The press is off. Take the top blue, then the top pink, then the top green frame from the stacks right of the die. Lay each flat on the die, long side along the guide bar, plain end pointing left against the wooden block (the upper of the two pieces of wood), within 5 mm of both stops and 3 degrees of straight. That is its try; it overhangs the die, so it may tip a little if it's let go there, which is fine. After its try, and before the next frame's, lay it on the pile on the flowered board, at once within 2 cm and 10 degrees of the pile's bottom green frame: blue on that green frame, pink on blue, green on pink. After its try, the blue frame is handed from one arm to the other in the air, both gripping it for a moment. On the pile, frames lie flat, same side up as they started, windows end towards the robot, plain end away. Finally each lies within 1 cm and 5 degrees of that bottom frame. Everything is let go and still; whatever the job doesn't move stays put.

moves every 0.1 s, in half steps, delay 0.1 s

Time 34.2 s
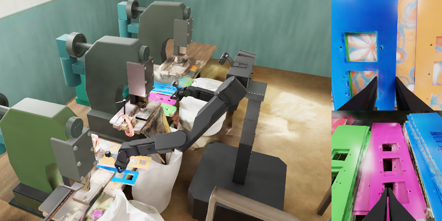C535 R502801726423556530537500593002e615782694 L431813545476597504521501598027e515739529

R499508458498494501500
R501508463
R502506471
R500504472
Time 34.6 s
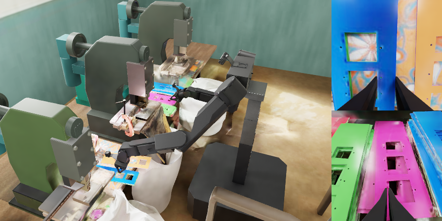C535 R502802723423556530536501593002e615782693 L431813545476597504521501598027e515739529

R500504472
R500504472
R500504472
R500502478
R501500491
hold
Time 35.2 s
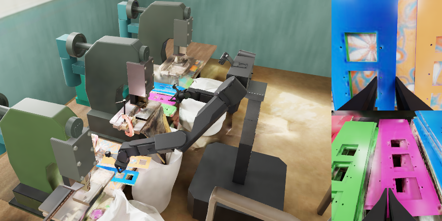C535 R502803720422556528535501594002e615783691 L431813545476597504521501598027e515739529

hold
hold
hold
R501500497500500500540 L501494502500500500514
R501500497500500500540 L499490503501500502513
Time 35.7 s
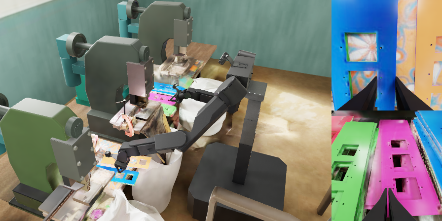C535 R502803720422556528535501594009e615783691 L431813545476597504521501598027e515739529

R498506501503496501528 L498490501501500502512
R498512505503494501509 L500494500
R502522512501494497500
R504524516
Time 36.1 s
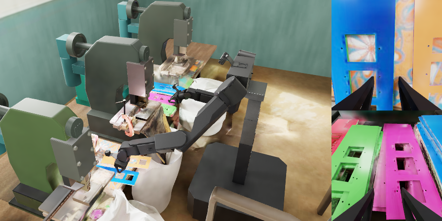C535 R501801718419553526532501595043e616783691 L431812546475597504521501598038e515739529

R505528519 L501496497
R502524516
R501522515 L499496496
R501516515 L499498496
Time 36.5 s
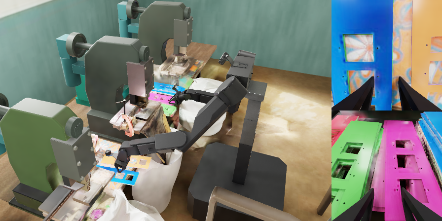C535 R501805719419553526530500595043e616783692 L431812547476597504522501598038e515739529

R501510515 L500498494
R501508513 L499498496
R501508513 L499498496
R502508512
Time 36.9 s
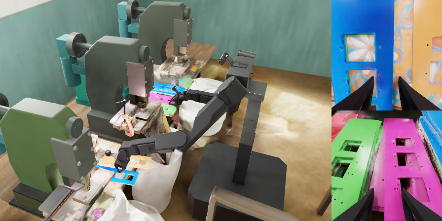C535 R501806719420554525530500595043e616782692 L431812546475597504521501598038e515739529

R502508510
R500504506
R500504504
R501504502
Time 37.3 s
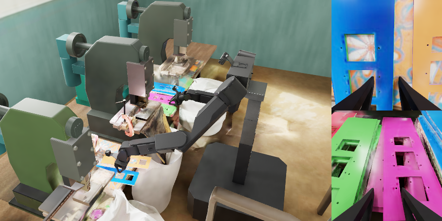C535 R501806720420554525530500595043e616782693 L431812546475597504521501598038e515739529

R501504502
R503504501
hold
R503504501500500500460
R501502502500500500460
R501504497500498500471
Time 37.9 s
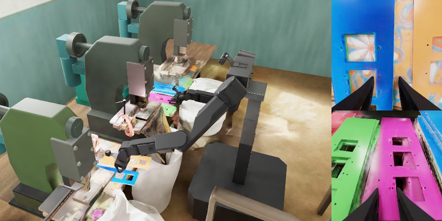C535 R501806721420554526530500595028e616782693 L431812546475597504521501598038e515739529

R500504496500500500474
R500504496499500498474
R500502496500500500474
R500502496
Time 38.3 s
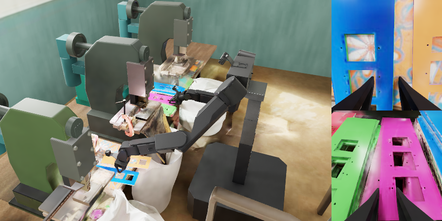C535 R501806721420554526530499595027e616782694 L431812546475597504521501598038e515739529

R499502496
R499500496
R499500496
hold
R509480495 L504486499
R520458490 L506474500
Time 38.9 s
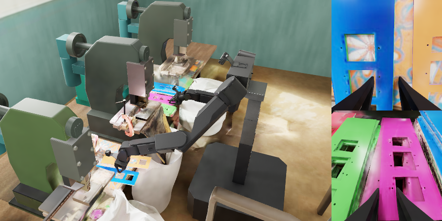C535 R501806721420554526530499595027e617782694 L431812546476597504521501598038e515739528

R542422482501488504490 L511450500
R558394473503478507490 L517440504501500504500
R560386490506476510490 L520444507503500507500
R547384495508478514490 L524454512503502507500
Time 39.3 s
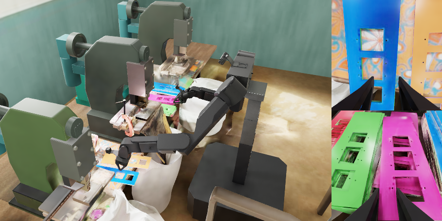C535 R510800715421560515520502598027e624781696 L434803543475597502518502598038e519738522

R545396489507478512490 L530464512502502506500
R532428488504484511490 L520478512
R535440486505486509490 L519476510502500506500
R544436470503480507490 L526472507502496506500
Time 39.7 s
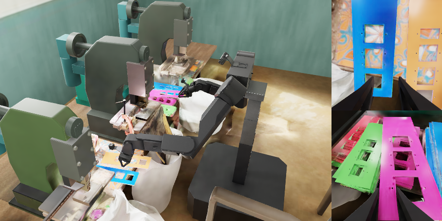C535 R517788714418557506509501600027e632778702 L437797543473596503517502598038e524738516

R555426464505474509490 L536468505500500506500
R535438480508484510490 L522478507
R534442478508486510490 L520476512502500506500
R545440461503478507490 L527472509504496505500
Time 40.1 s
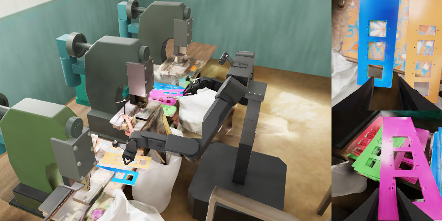C535 R525782708418557494494502600027e641773707 L442792543469595501513503599038e529737511

R557434454505472507490 L536468505502498506500
R536446476507484508490 L523478504
R533446470505484509490 L523478510502502506500e514482480
R546442457501478508490 L529474508502498506500e519480476
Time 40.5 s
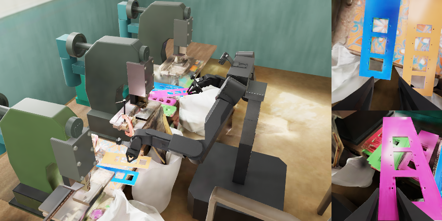C535 R533776703419557485483501598027e647769710 L446787542466594500509503600038e533736508

R559436454505472507490 L536468499498500505500
R538450470507482508490 L525482510
R537450467507482508490 L526480512501500504500
R547444454503476507490 L530474506502496506500
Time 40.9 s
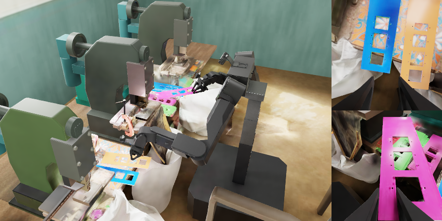C535 R542770697422556473469502595027e655762715 L452782542462593500506502600038e536733503

R559438447505472507490 L536468503500498506500
R538452466505482507490 L524478506
R536454459503480507490 L525476510501502504500e513476482
R544448447502472506490 L534470504502496506500e517472476
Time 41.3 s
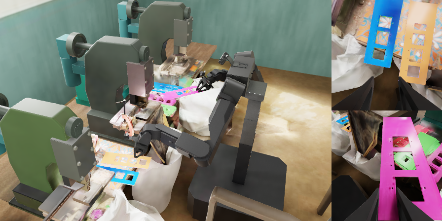C535 R550764691426555463457503590027e660756719 L456777541459591499502502600038e540730500

R546446446505470507490 L536468499498498505500
R503458447505470507490 L538470509502500506500
R464474445503470507490e419522533 L538468509503498507500
R448474449502470510490e402530529 L536470505
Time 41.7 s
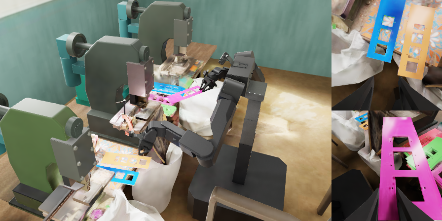C535 R554759682434556450441502581027e658752724 L462771540456590497497502600038e543726496

R443484462498478507490 L529472508500500504500
R440494456497476503490 L526474507501498504500
R433490453495474504490 L528478506501500504500
R456488470498484505490 L519486505
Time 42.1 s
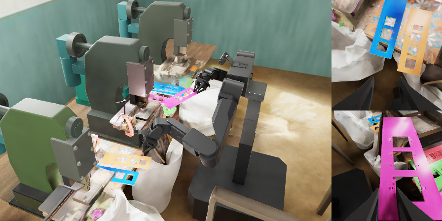C535 R544759676442556442429500571027e641757729 L467766540453588496494501600038e546723493

R458490469498484505490 L517488506501502502500
R450492459500478504490 L519486505501500504500e507482491
R429484454496476506490 L525484503501498504500
R454484468496484506490 L517486504
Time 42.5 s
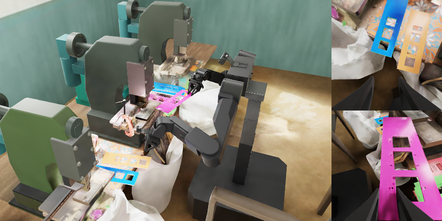C535 R532759670450556434420500560027e623760730 L470763539451587495491501600038e548720491

R459494471497484503490 L515488507
R454492464499478503490 L519488504501500502500
R445484463495482504490 L519488504
R454482468496484506490 L515490507501502502500
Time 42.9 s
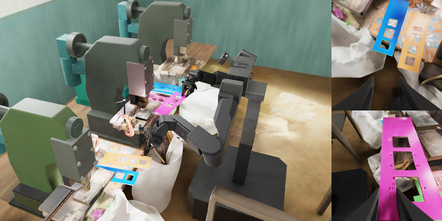C535 R523760665459556428413501550027e608760729 L473760539450586494490501600038e549718490

R468492474497486503490 L515490505
R467488474499488503490 L515490505501500502500
R481484479498492505490 L511494506
R486482480498492505490 L508496505
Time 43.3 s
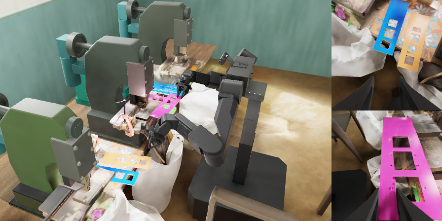C535 R516761662464556425410501544027e599759728 L475759538448585494489500599038e551717489

R488484481498490505490 L510496503
R483482479498490505490 L511494502500500500500
R486482480498492505490 L510496505
R488482481498492505490 L511496506
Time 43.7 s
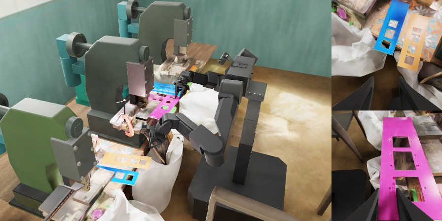C535 R513761661467556424409501541027e594758727 L476757538448585494488500599038e551716489

R488482481498492505490 L510496505500500500500
R488480481498492505490 L510494505
R493480481498494505490 L508496505
R498482484498496505490 L506498504
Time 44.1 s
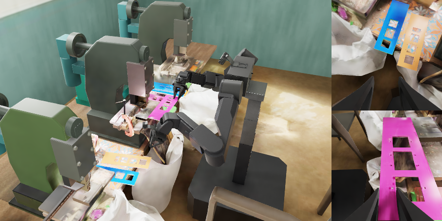C535 R511761659469556423408502538027e591758726 L477756538447585493488500599038e551715489

R501482487498496505490 L506502504
R501482487498496505490 L506502504
R501482487498496505490 L506502504
R501482487498496507490 L503502503
R502484489498496505490 L503500503
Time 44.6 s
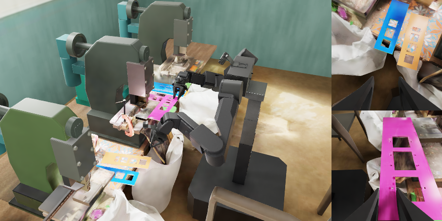C535 R511761659469556423408502538027e590758726 L477756539447585493488500599038e551715489

R502488493
R502490495
R502492495
R503494497
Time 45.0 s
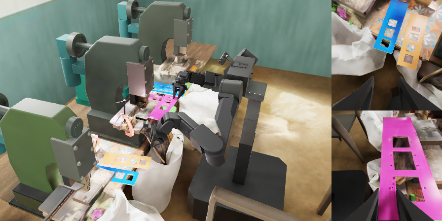C535 R510760658469555422407501537027e590758726 L477756539447585494489500599038e552715489

R501496497
hold
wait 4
R481500507
R461500515503500501490
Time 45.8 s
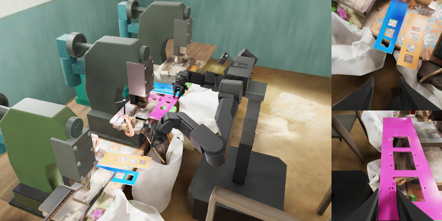C535 R511759658470554422407500536027e588757726 L477756539447585494489500599038e552715489

R435506525
R425516533503504497490
R429522534504504494490
R430530529503506492490
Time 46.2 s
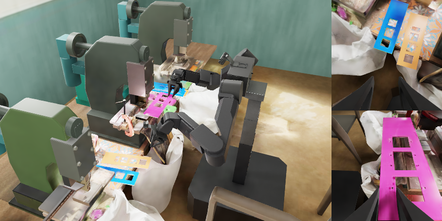C535 R501757660470553421406496533027e580754725 L477756539447585494489500599038e552715489

R431534526503510492490
R441534529503512490490
R455522522500508494490
R458518518500506496490
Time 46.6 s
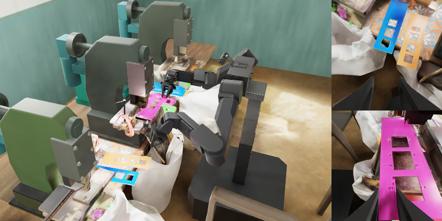C535 R490760662470555422406497534027e572751722 L477756539447585494489500599038e552715489

R460514513500506496490
R475512514503506497490
R483514511501506497490
R482514509501506497490
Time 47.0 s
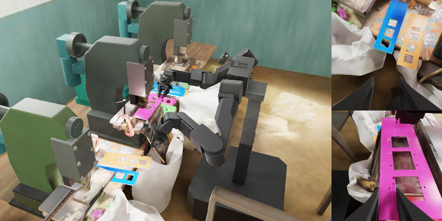C535 R485761662470555422406497535027e568749720 L477756539447585494489500599038e552715489

R480514503500504496490
R482512505
R486512503
R489514498
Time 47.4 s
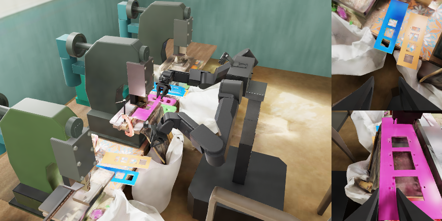C535 R483762661470555422406498535027e566749718 L477756539447585494489500599038e552715489

R489512494
R492510495
R493508494
R493506494
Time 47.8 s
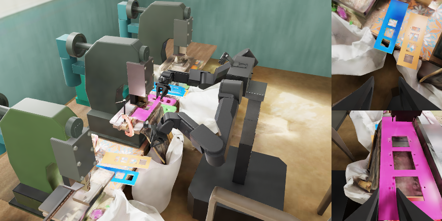C535 R482763661469556423407498536027e565749718 L477756539447585494489500599038e552715489

R493508494
R493506494
R493506494
R493506494
R493506494
R493506494
R493506494
R493506494
R493506494
R490506497499506498490
R489506500499508498490
R492508501499506498490
R493508503499506498490
R493508503499506498490
